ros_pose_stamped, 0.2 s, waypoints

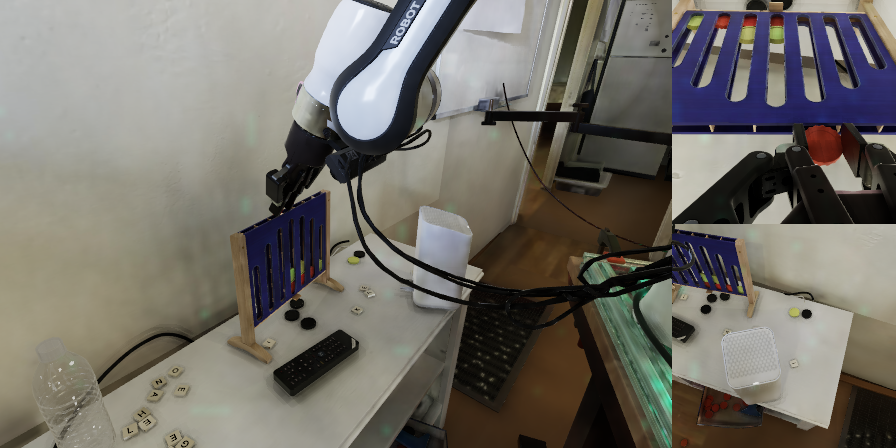R 638 26 270, 48 -9 -87, 17 98 0, 31. Camera 336 571 515, 31 -85 -42, -94 -35 0
pose: {position: {x: 0.6383, y: 0.0263, z: 0.2699}, orientation: {x: 0.084, y: 0.964, z: -0.022, w: 0.251}}
gripper: {position: 0.0308}

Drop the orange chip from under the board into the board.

pose: {position: {x: 0.6437, y: 0.0252, z: 0.2638}, orientation: {x: 0.083, y: 0.962, z: -0.021, w: 0.261}}
gripper: {position: 0.0000}
